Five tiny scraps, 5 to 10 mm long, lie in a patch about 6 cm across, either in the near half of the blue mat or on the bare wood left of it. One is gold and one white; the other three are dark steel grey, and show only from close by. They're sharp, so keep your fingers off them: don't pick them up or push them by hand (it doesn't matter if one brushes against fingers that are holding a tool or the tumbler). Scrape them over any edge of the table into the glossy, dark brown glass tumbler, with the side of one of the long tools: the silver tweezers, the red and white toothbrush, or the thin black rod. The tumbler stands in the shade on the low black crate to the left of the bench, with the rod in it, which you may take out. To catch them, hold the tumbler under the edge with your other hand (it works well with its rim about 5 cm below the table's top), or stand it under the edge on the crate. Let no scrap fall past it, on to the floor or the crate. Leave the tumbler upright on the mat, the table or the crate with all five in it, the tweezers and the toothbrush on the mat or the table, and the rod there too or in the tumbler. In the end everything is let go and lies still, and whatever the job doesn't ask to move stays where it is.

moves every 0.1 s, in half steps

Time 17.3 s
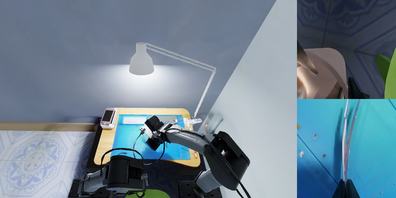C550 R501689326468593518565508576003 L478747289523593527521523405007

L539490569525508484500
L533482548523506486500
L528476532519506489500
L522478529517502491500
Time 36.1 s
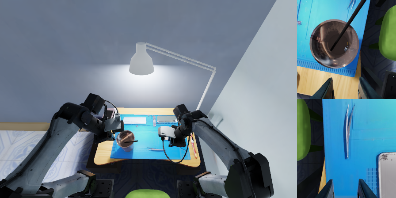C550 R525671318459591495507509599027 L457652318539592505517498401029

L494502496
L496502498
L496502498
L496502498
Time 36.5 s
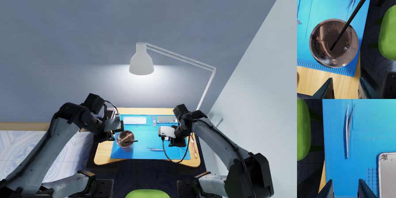C550 R525671318459591495507509599027 L457652318539592504517498401029

L496502498
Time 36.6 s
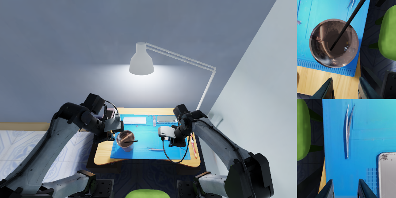C550 R525671318459591495507509599027 L457652318539592504517498401029

done
